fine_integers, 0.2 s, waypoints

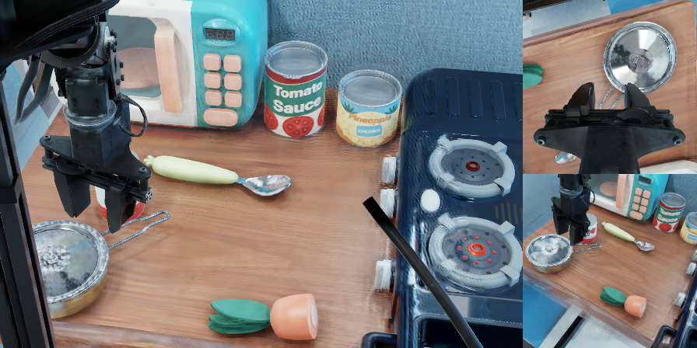R 260 88 92, -6 3 -100, 20 98 2, 31. Camera -208 -164 590, 72 17 -67, 23 -97 0
25997,8782,9185,-3018,-30673,-397,3136

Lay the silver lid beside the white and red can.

25233,10818,7935,-2695,-30861,-253,3153
